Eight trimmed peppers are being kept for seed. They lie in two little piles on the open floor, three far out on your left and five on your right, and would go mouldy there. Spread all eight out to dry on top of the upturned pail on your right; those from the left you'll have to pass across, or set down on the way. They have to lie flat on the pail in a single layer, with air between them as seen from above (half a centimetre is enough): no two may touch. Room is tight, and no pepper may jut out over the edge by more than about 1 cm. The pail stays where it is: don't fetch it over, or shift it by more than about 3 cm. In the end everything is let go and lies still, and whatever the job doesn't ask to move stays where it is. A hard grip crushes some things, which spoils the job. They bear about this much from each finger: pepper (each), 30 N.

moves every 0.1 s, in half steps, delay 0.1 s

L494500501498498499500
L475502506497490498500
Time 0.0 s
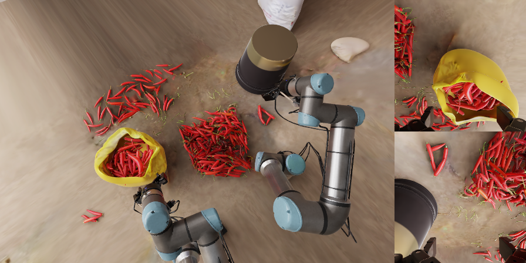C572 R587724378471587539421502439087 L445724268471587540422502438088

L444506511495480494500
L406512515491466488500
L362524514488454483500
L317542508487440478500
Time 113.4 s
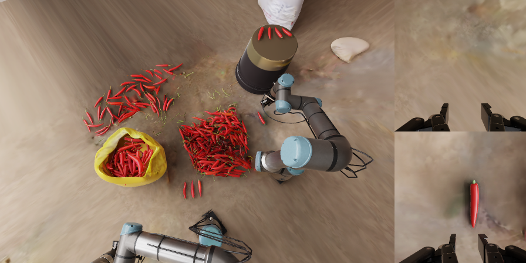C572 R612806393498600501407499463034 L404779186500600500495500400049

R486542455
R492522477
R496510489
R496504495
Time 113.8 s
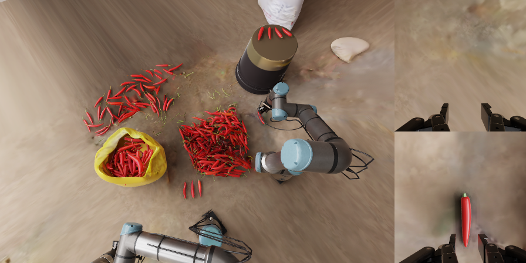C572 R611813386500600500406500465034 L404779186500600500495500400049

hold
hold
hold
hold
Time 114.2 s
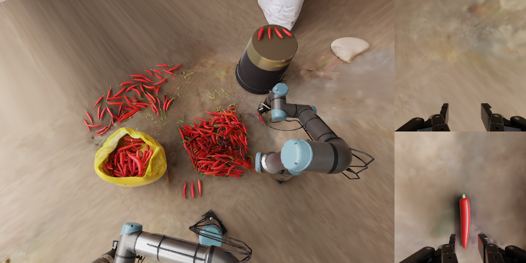C572 R610813385500600500406500465034 L404779186500600500495500400049

hold
R504510495
R506520489
R506528485
R507536480
R508540479
R508542479500498500500
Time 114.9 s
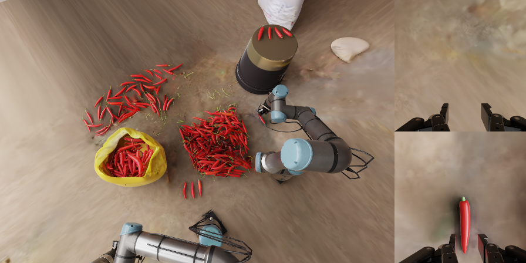C572 R611816384500600500406500465034 L404779186500600500495500400049

R507542480
R506544482
R504544488
R504546491
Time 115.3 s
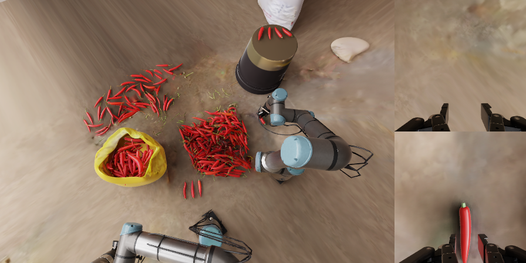C572 R611821381500600500407500464034 L404779186500600500495500400049

R504546495
R502548497
R501542498
R501538498
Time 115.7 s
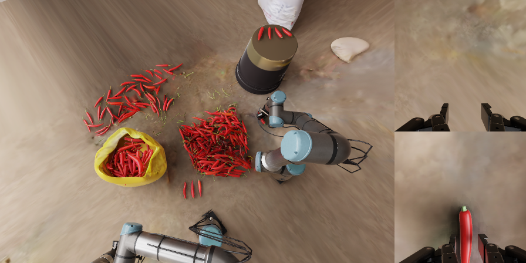C572 R612826381500600500407500464034 L404779186500600500495500400049

R501526498500500500484
R501516498500500500484
R501510498500500500484
R500506500
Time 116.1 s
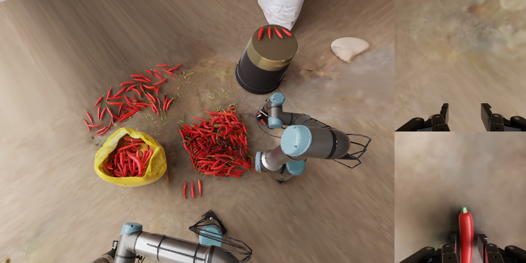C572 R612829381500600500407501464027 L404779186500600500495500400049

hold
hold
hold
hold
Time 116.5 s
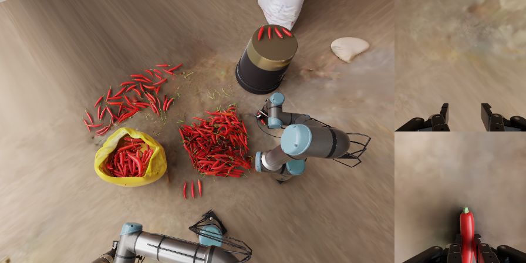C572 R612830381500600500407501464019 L404779186500600500495500400049

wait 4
R501488498
R501476498
R501464498
R500456503
R502452504
R500450503
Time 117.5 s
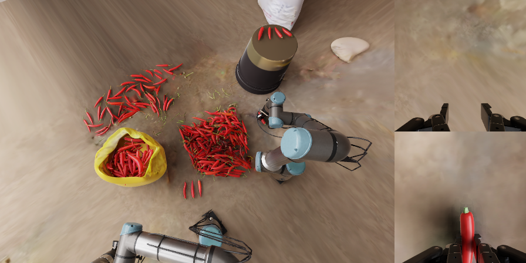C572 R612827380500600500407500464019 L404779186500600500495500400049

R500448503
R500448503
R500448503
R500448503
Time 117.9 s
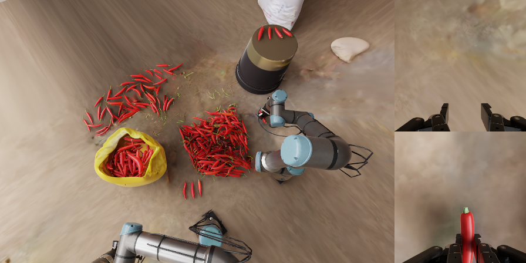C572 R612821380500600500407500464019 L404779186500600500495500400049

R500460503
R500472503
R500484503
R500490503
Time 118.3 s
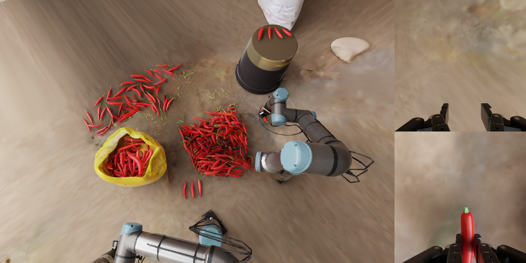C572 R612817380500600500407500464019 L404779186500600500495500400049

R500494503
hold
hold
hold
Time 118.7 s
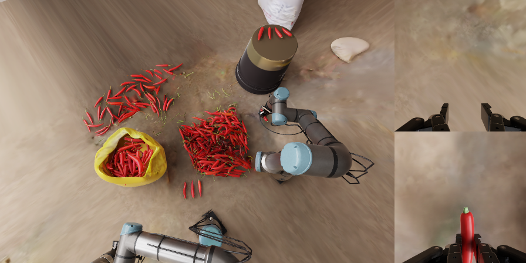C572 R612815380500600500407500464019 L404779186500600500495500400049

hold
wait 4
R502494507
R513472530499506502500
R527438560500514500500
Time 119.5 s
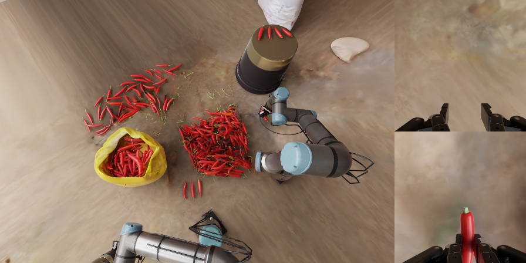C572 R612815381500600500407500464019 L404779186500600500495500400049

R545396596500524500500
R564354625500532500500
R582316641500540500500
R566346612500532500500
